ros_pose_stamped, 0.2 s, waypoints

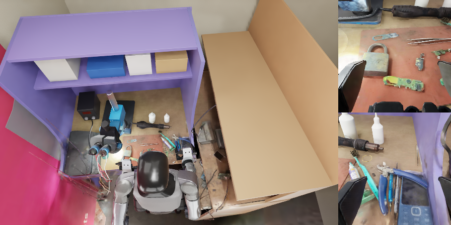R 234 -144 86, 93 13 -33, 15 -99 2, 81. L 174 159 59, 93 -10 -35, -10 -100 1, 81. Camera -181 -48 1204, 50 -1 -87, -1 -100 0
right_pose: {position: {x: 0.2342, y: -0.1436, z: 0.0864}, orientation: {x: -0.813, y: -0.067, z: -0.577, w: 0.033}}
right_gripper: {position: 0.0814}
left_pose: {position: {x: 0.1743, y: 0.1586, z: 0.0591}, orientation: {x: 0.821, y: -0.038, z: 0.569, w: 0.032}}
left_gripper: {position: 0.0814}

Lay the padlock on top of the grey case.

left_pose: {position: {x: 0.1770, y: 0.1770, z: 0.0432}, orientation: {x: 0.836, y: -0.018, z: 0.549, w: 0.015}}
